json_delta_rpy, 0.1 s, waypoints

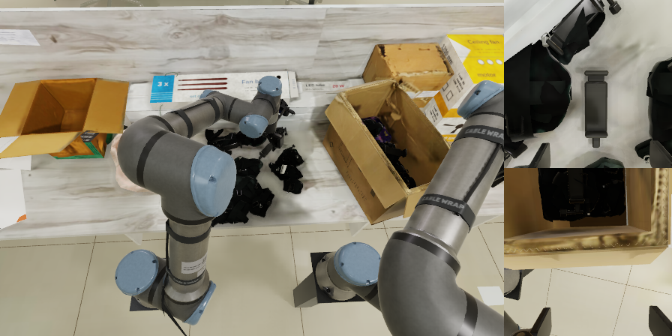R 154 -604 340, -9 6 -99, 23 -97 -8, 88. L 494 -79 74, -1 0 -100, -63 -78 1, 88. Camera -150 11 1007, 50 -3 -87, -4 -100 2

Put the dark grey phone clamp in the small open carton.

{"right": {"position": {"x": 0.3, "y": -0.2, "z": 0.0}, "rotation": {"roll": 0.0, "pitch": 0.1, "yaw": 0.0}}, "left": {"position": {"x": 0.7, "y": -0.3, "z": -16.9}, "rotation": {"roll": -0.1, "pitch": -0.6, "yaw": 0.0}, "grip": 0.54}}
